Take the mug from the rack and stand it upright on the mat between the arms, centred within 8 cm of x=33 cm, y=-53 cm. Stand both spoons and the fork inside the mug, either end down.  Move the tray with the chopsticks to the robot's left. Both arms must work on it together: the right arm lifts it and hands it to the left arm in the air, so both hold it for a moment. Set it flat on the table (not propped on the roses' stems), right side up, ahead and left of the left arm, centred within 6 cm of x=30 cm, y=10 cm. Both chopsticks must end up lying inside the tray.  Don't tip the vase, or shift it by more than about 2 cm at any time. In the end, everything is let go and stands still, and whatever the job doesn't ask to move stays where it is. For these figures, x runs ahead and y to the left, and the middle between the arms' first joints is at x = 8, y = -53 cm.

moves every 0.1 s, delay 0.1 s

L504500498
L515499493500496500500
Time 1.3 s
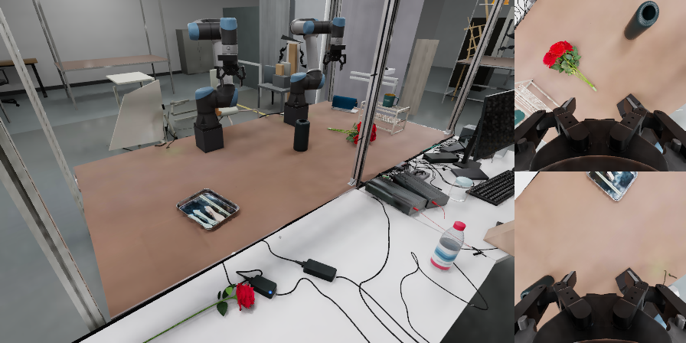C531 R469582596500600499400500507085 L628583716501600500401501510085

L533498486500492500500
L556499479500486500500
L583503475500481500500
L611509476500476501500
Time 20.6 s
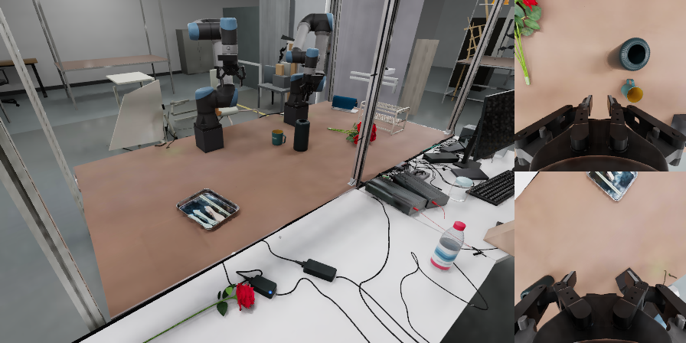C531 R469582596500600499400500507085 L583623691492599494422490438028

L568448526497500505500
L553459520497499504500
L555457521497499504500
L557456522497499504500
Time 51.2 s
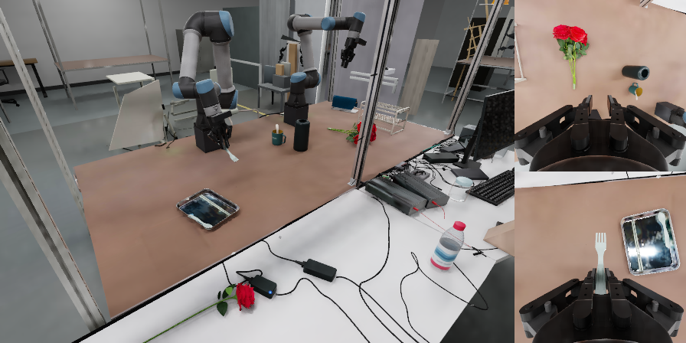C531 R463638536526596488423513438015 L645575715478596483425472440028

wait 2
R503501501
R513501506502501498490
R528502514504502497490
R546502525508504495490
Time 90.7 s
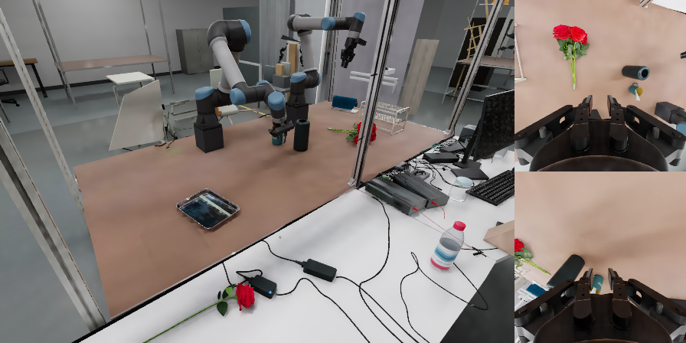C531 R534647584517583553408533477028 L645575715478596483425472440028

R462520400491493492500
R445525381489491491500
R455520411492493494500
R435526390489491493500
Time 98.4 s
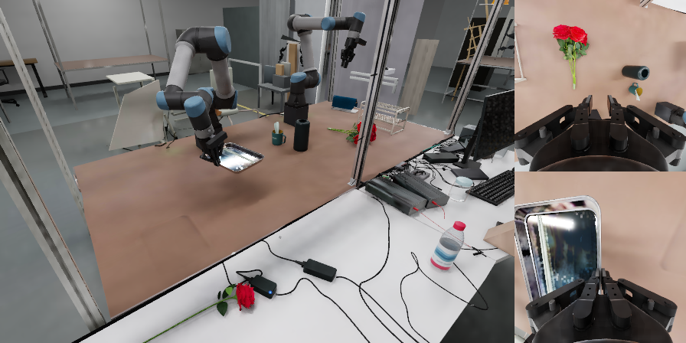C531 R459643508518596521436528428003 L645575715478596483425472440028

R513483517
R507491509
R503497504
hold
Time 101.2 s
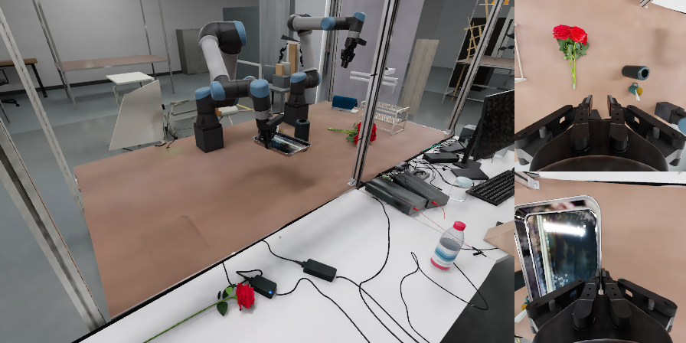C531 R518636534514598517431522431003 L645575715478596483425472440028

R605490582498503500497
R579492566
R598490591498503499497
R575491573
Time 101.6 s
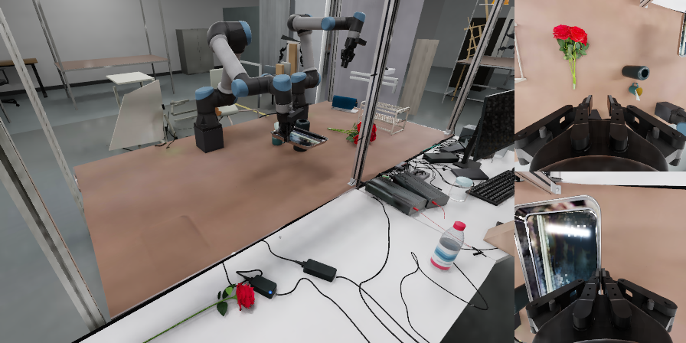C531 R541635551513598515430520432003 L645575715478596483425472440028

R591489601499503499497
R569491580
R582489609499503498497
R562490586
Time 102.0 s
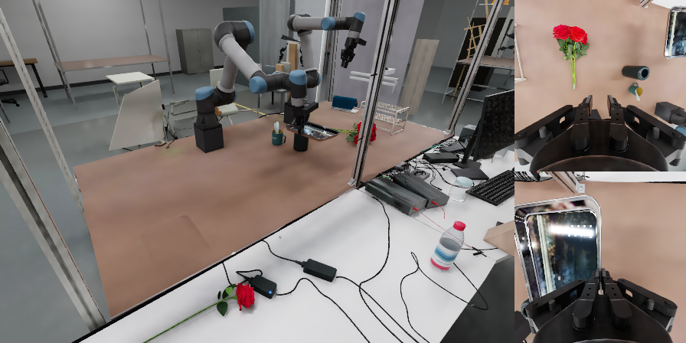C531 R560633572514598514428520433003 L645575715478596483425472440028

R573488614500503497497
R554490590
R561488617501502497497
R545490592
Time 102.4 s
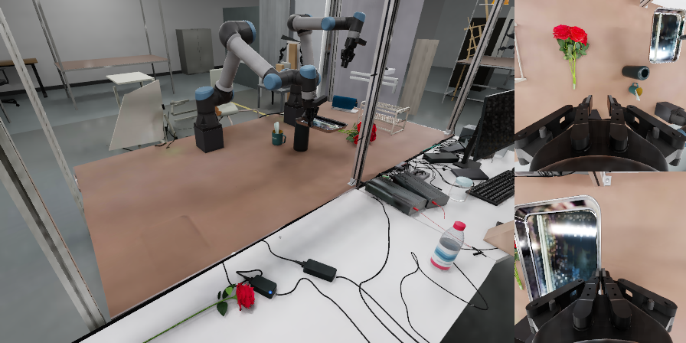C531 R576632595516598513427521435003 L645575715478596483425472440028

R550488617501502498497
R549487637502503497497
R539489613501502498497
R536487626502503497497
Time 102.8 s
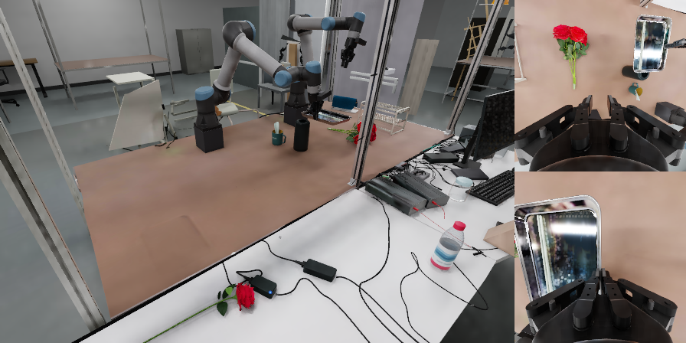C531 R588630622517597514426522436003 L645575715478596483425472440028

R529487629502502497497
R521488602502502497497
R517488603503502497497
R511489596503502498497
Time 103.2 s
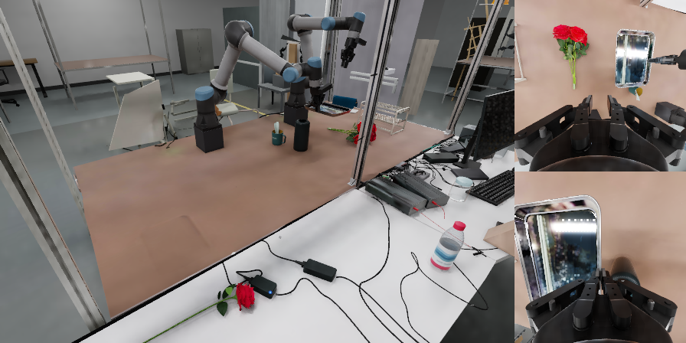C531 R595628651519597515425525438003 L645575715478596483425472440028

R508490588503501498497
R505491571
R502493549
R501494530
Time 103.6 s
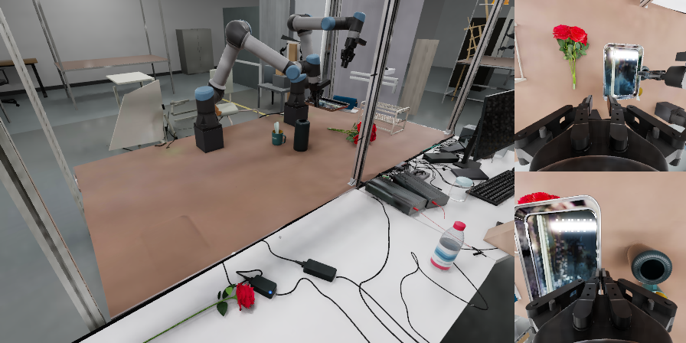C531 R597627671521596517425527440003 L645575715478596483425472440028

R500494517
R500495509
R500495505
R500496503
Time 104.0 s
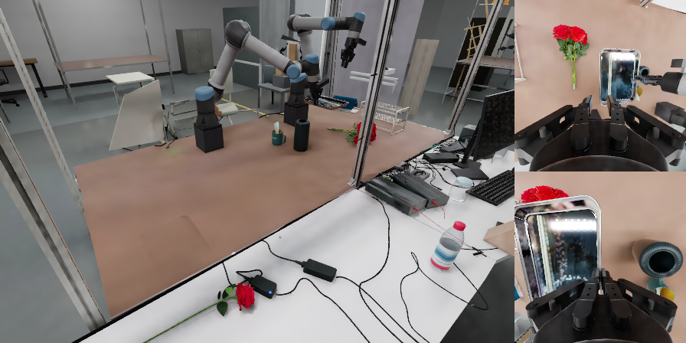C531 R597626676521596517425527440003 L645575715478596483425472440028

R500497502
R500498501
hold
hold
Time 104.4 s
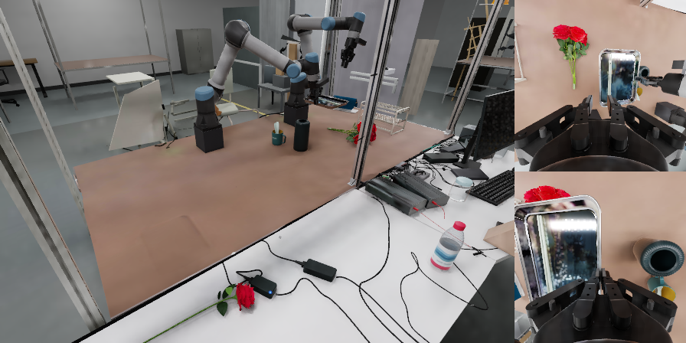C531 R597625677522596518425528440003 L645575715478596483425472440028

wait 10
L500506498
L499522491
L496546483
L491572476
L485594473
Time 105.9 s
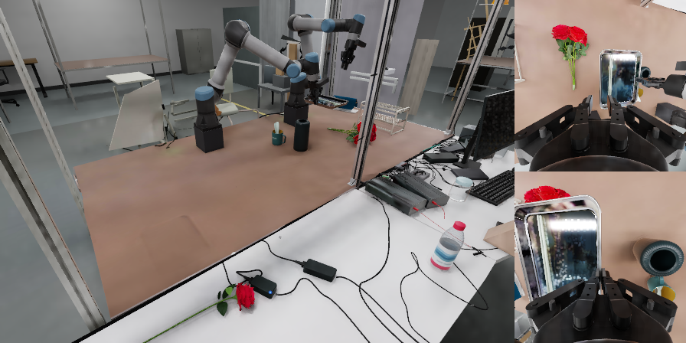C531 R597625677522596518425528440003 L645579714478596483425472440028

L478609475500499500500
L472614481
L468609489
L469595496
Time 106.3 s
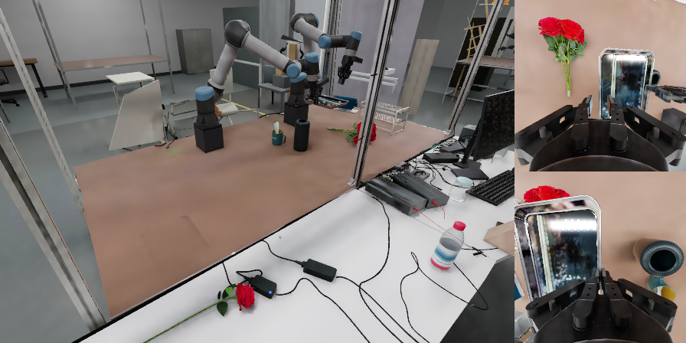C531 R597625677521596518425528440003 L641604707478596483425472440028

L474572501
L482548503
L488528502
L493515502
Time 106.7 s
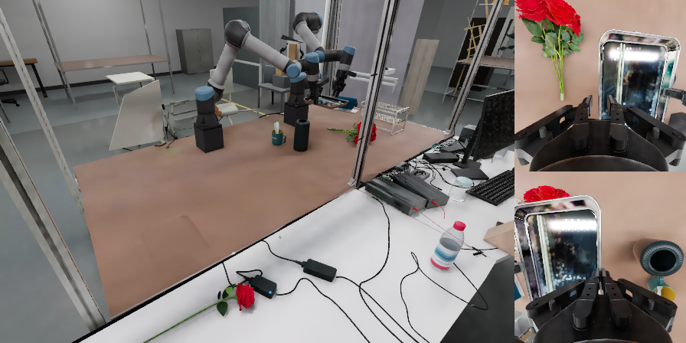C531 R597625677521596518425528440003 L635622707478596482425472439028

L496507501
L498504500
L499502500
hold
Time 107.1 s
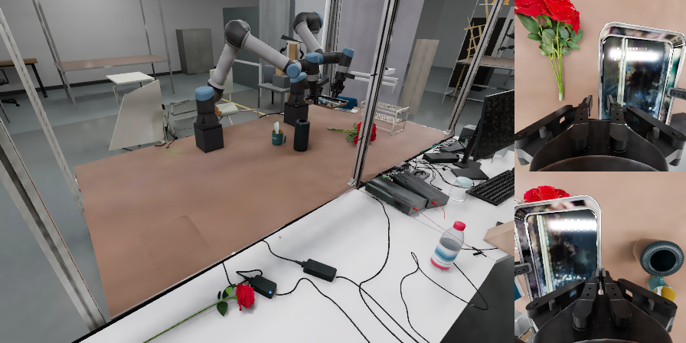C531 R597625677521596518425528440003 L634625707478596482425472439028

hold
hold
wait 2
L500500500500499500472
L500500500500499500472
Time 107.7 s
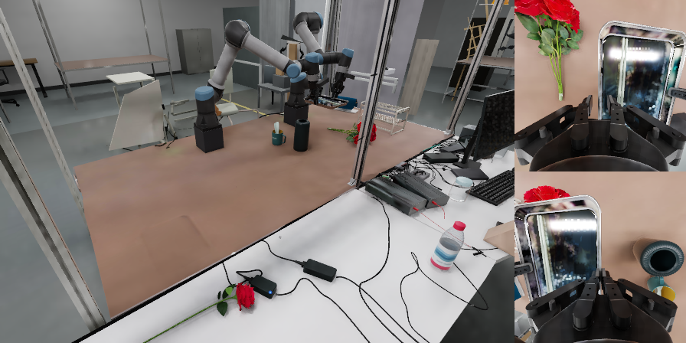C531 R597625677521596518425528440003 L633625707478596483425472439028

L500500500500500500472
hold
L500500500500500500484
L500500500
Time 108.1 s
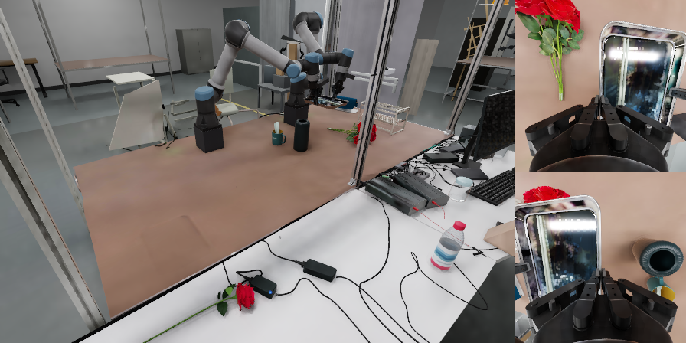C531 R597625677521596517425527440003 L634625707479596483426473439002

hold
hold
hold
R500499501500500500523
R500499501500500500523
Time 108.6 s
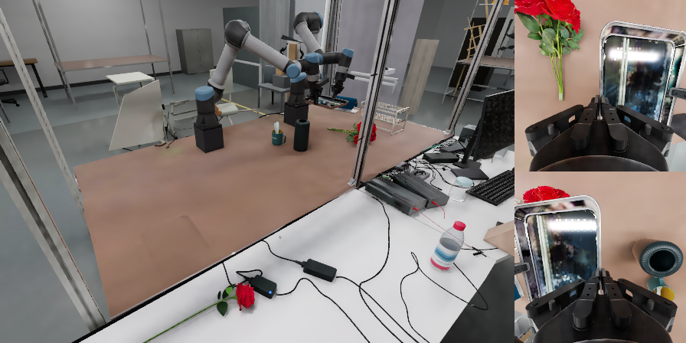C531 R597626676521596517425528440003 L634625707479596483426473439003

R500499501500500500523
R500499501500500500523
R500500501500500500513
hold
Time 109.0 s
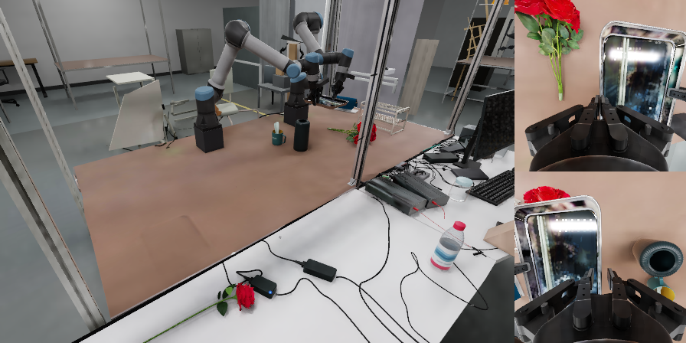C531 R597625676521596517425528440026 L633625707478596483426472439003

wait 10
R498491498
R496482497
R490466493
R486451490
R478442486
